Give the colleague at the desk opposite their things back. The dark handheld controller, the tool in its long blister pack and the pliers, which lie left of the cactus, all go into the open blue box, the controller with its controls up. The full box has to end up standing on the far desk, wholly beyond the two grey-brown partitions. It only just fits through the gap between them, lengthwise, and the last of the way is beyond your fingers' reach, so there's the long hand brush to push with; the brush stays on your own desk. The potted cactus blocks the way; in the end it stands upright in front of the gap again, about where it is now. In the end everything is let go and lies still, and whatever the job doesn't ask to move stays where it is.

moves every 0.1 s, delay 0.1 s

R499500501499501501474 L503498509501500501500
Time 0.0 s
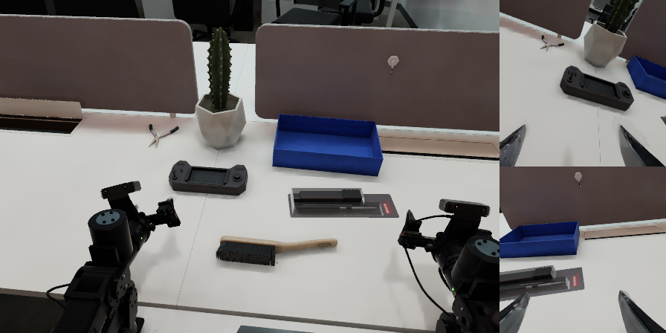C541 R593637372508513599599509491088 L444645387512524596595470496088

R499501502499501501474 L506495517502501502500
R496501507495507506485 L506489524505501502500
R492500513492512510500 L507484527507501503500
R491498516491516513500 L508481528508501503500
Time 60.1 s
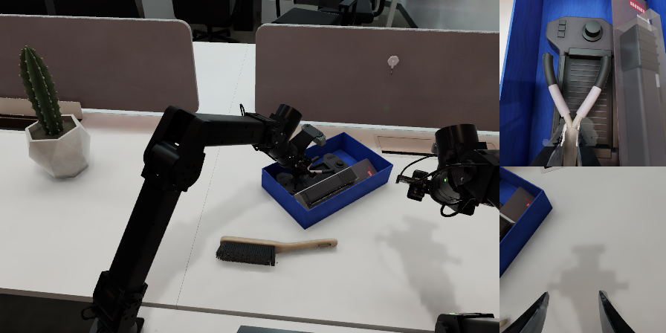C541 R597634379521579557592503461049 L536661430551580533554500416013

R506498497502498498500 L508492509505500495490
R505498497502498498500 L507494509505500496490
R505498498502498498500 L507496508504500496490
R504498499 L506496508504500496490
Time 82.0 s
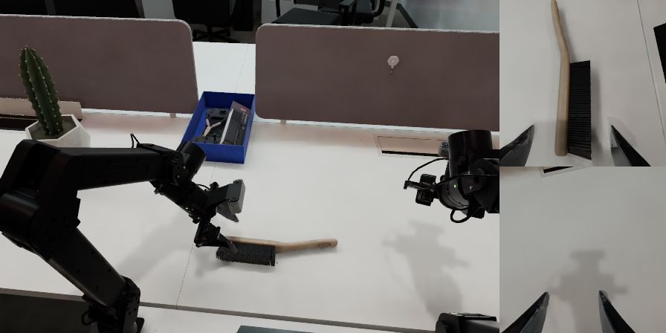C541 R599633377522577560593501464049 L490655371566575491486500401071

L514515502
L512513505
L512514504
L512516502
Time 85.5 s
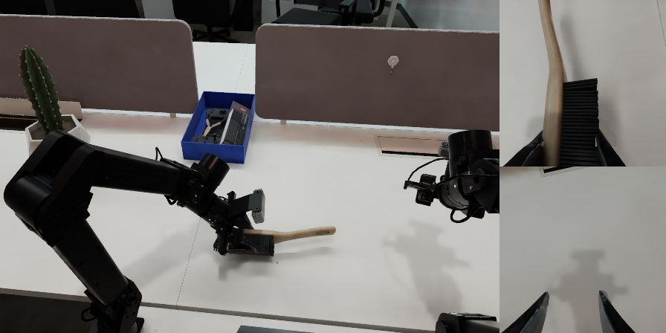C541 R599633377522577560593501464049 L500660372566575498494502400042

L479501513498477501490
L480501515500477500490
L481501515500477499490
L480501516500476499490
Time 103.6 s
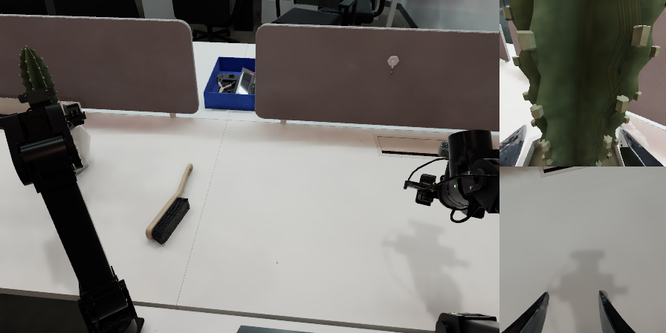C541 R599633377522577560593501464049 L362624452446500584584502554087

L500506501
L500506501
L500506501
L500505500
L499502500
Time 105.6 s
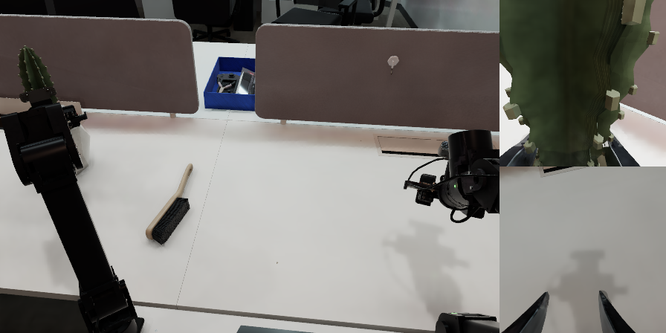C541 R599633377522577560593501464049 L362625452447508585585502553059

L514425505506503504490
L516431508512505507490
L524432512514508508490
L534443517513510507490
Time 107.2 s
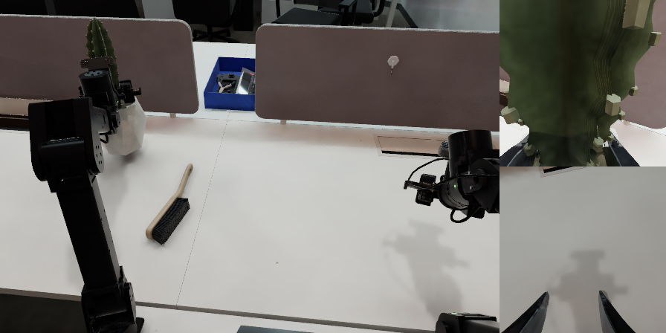C541 R599633377522577560593501464049 L404616470475517595597502525059

L543453514515510503490
L543453514515510503490
L544454513515511503490
L544454512515511503490
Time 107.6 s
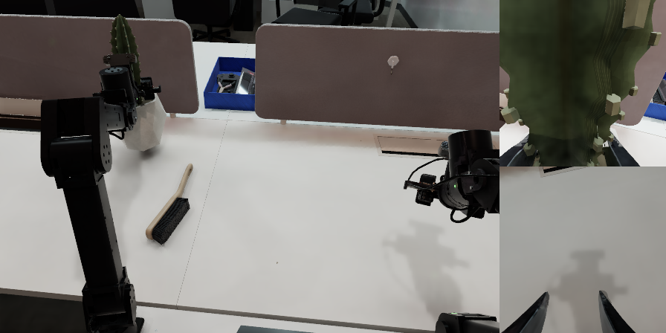C541 R599633377522577560593501464049 L418615474484516597599501516059

L544454512515511502490
L545453511515511502490
L546453510515511501490
L547453509515511501490
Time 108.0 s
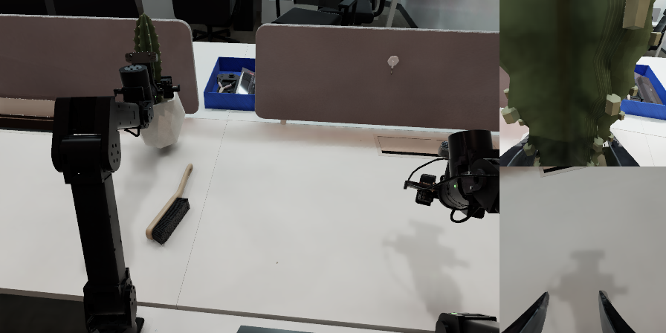C541 R599633377522577560593501464049 L432616478493516598600502507059

L547454509515511501490
L547454508515511500490
L546454506515511500490
L546453505515511499490
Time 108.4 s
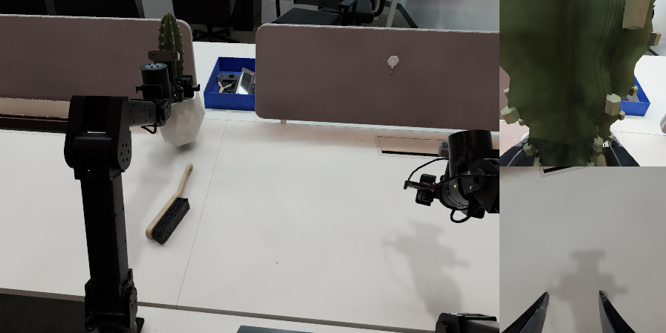C541 R599633377522577560593501464049 L447616482503516599600502497059

L546453505515511499490
L547453505515511499490
L548453505515511499490
L548455505515511498490
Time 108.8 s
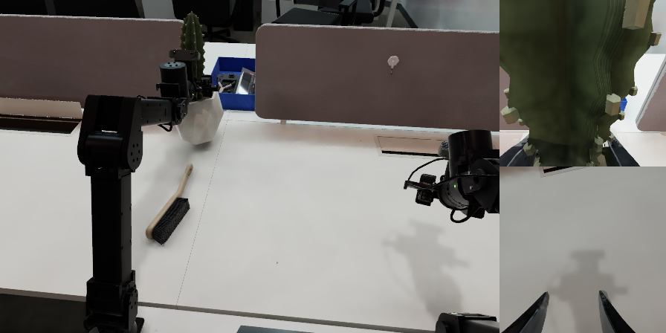C541 R599633377522577560593501464049 L461617484512517598599502488059

L547456504515511498490
L536465502515509498490
L526473501515507497490
L515476500515505497490
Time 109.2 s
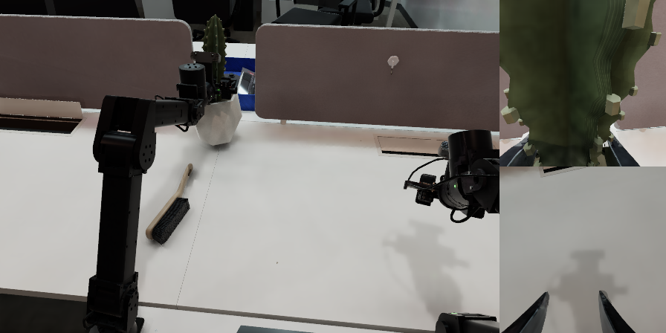C541 R599633377522577560593501464049 L475620486520517596598501479059

L508475499515503497490
L505474499516503497490
L505478500515503497490
L506483500513503498490
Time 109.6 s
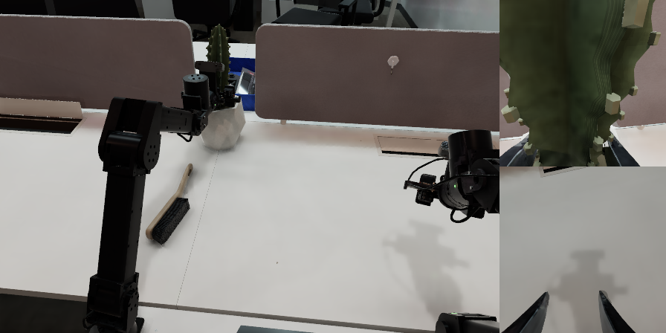C541 R599633377522577560593501464049 L476625486522513597598501478059

L506486499510503499490
L506489498508503499490
L506492498506503499490
L506494499505503499490
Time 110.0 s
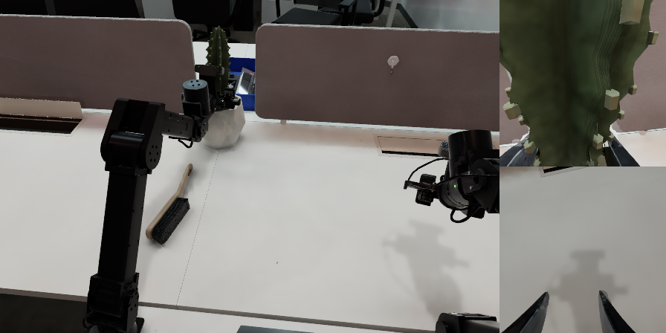C541 R599633377522577560593501464049 L476625486522507597597502478059

L506497499504503499490
L506499499504503499490
L505502499503503499490
L505502498502503500490
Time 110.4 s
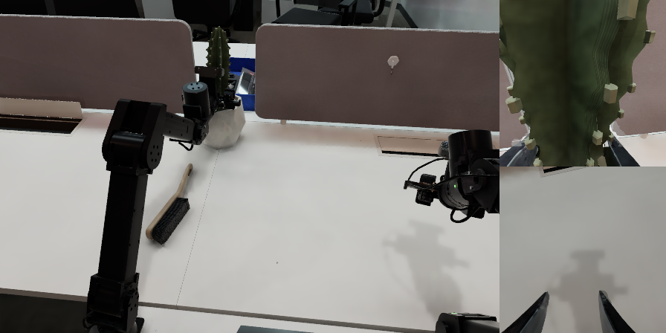C541 R599633377522577560593501464049 L477625486522503597597502478059

L505502498
L505502499
L505502499
L505502499
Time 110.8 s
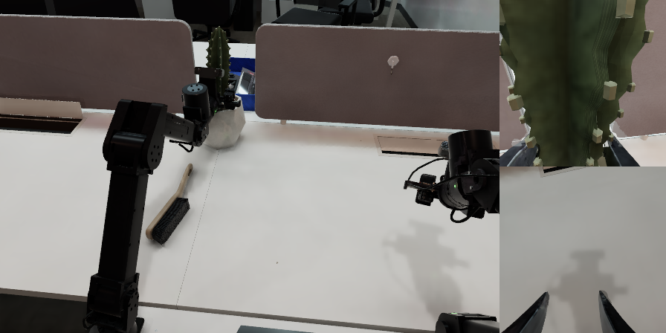C541 R599633377522577560593501464049 L477625486522502597597503478059

L505502499
L505502499
L504502499
L503502499
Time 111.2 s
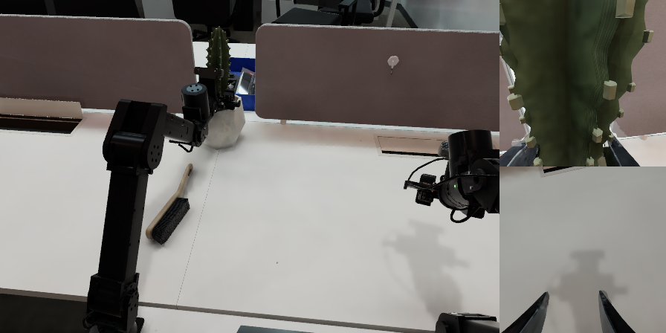C541 R599633377522577560593501464049 L477625486523501597597503477059

L502502499
L501502499
L501502499
L501502500
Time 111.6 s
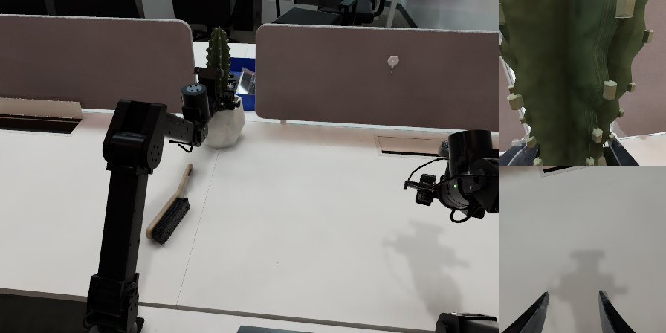C541 R599633377522577560593501464049 L477625486523501597597503477059

L501502500
L501502500
L501502500
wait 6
L501501499499500500529
L501501499499500500529
L500500499500500500525
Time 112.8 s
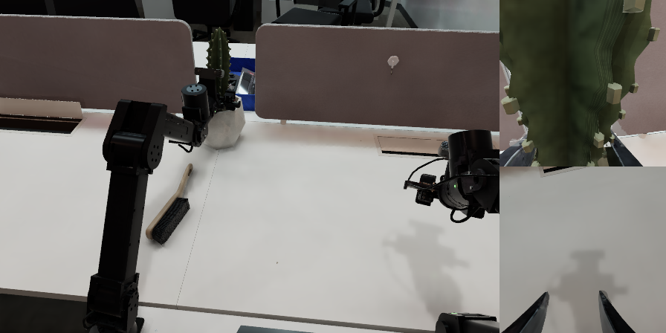C541 R599633377522577560593501464049 L477627486525504597597503475072

L496490501503498499506
L493488495504498499500
L493490489503498499500
L491490476503498500500
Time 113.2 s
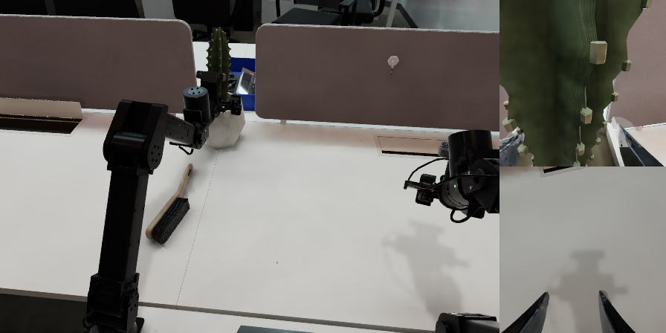C541 R599633377522577560593501464049 L478629484526505597597502474087

L489488467503498500500
L488484464503499499500
L488482464503499499500
L489476467503499499500
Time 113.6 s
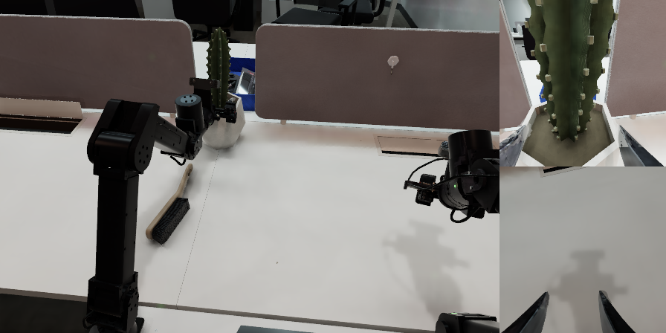C541 R599633377522577560593501464049 L474628472525505597597502475087

L490470470503499500500
L489459468
L489453465
L492468477
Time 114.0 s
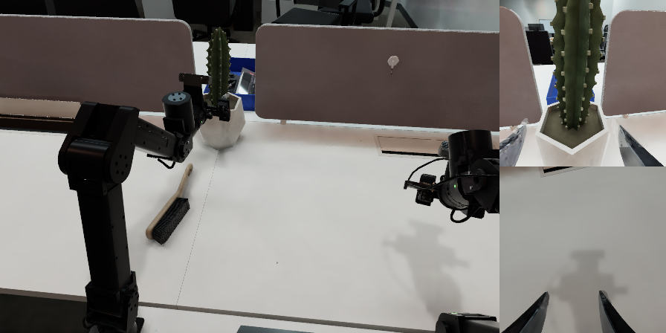C541 R599633377522577560593501464049 L471615459525502597597502475087

L496489491
L498506500
L498503500
hold
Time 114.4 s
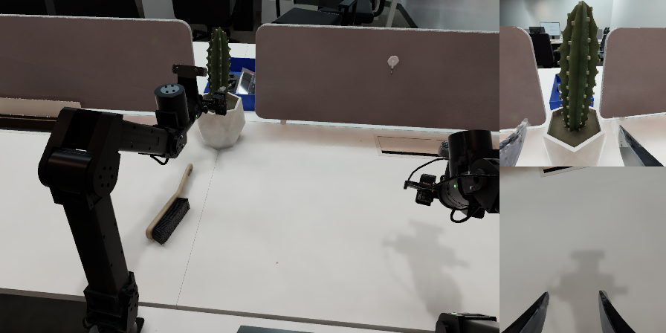C541 R599633377522577560593501464049 L470610455525502597597502475087

hold
hold
hold
hold
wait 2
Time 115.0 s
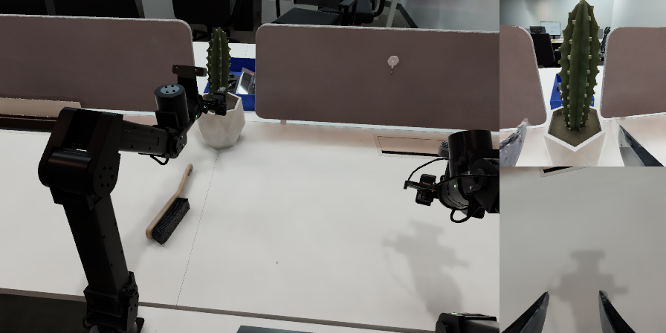C541 R599633377522577560593501464049 L470610455524502597597502476087

hold
hold
hold
hold
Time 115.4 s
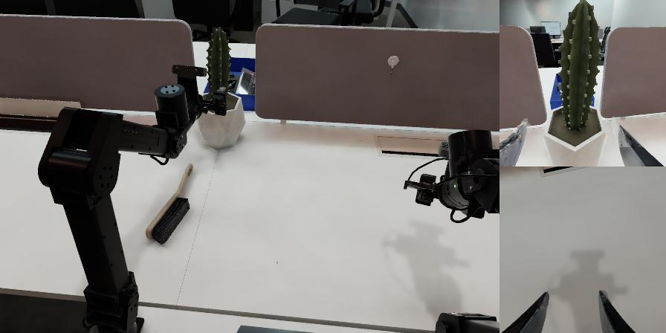C541 R599633377522577560593501464049 L470610455524502597597502476087

hold
hold
hold
hold
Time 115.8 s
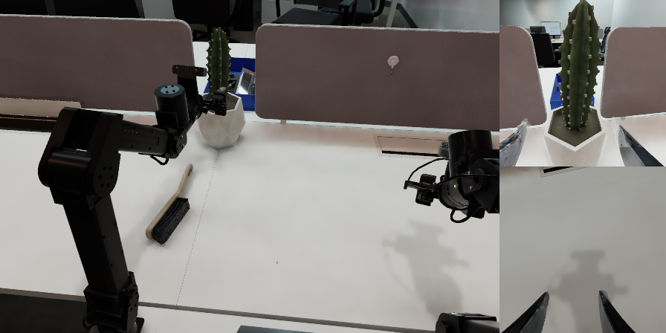C541 R599633377522577560593501464049 L470610455524502597597502476087

done
